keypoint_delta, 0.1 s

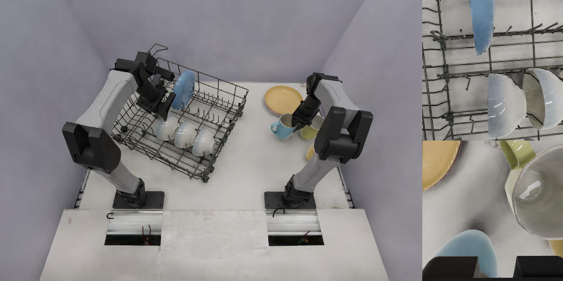R 354 745 469, 3 100 3, 75 0 -66, 6. L -215 655 480, 20 95 23, 86 -5 -52, 74. Camera 855, 0 87 49, 100 0 0

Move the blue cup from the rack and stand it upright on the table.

R499500503499498504491500514 L504519498506494477517510475
